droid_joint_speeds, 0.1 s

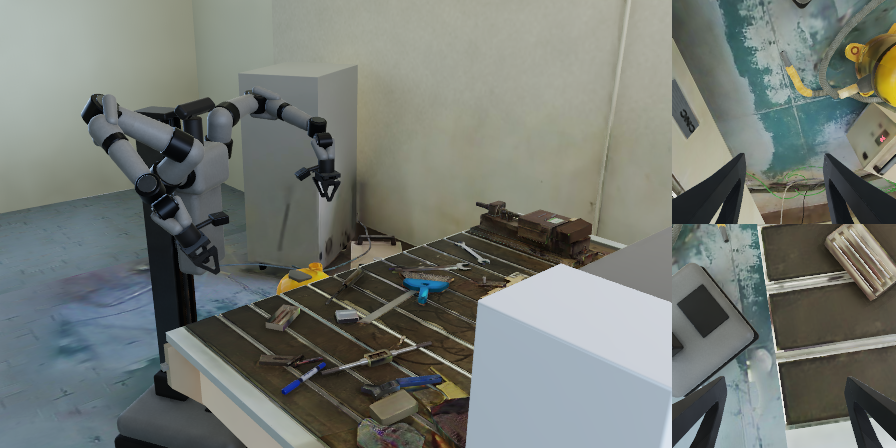R joints -45 137 -61 -132 51 -2 -50, 293 -380 155, 31 39 -87, 77 -64 -1, 74. L joints -78 89 -71 -121 -6 -23 -76, 374 267 158, 0 0 -100, -70 71 0, 48. Torso joints 492. Base. Camera 1114 -1697 822, -32 88 -34, 94 34 0

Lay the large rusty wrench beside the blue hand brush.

[0.00, 0.00, 0.00, 0.00, 0.00, 0.00, 0.00, 0.17, 0.00, 0.00, 0.00, 0.00, 0.00, 0.00, 0.00, 0.46, 0.000, 0.048, 0.004, 0.02]
